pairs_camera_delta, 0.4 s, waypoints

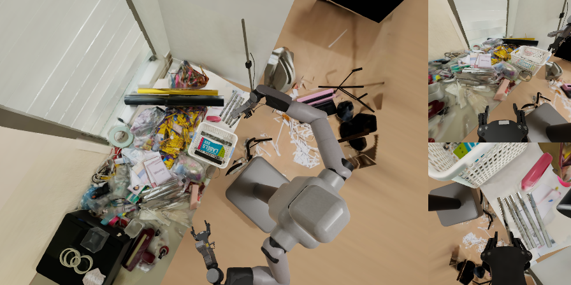R 189 -181 1386, -15 29 95, -53 -83 16, 33. L -82 464 1199, -33 -65 69, 91 -40 6, 70. Camera 1406, 0 -14 -99

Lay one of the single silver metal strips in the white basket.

R: position x=-28 y=+11 z=+21 rotation rx=+7.7 ry=+6.7 rz=-18.7 grip=-9
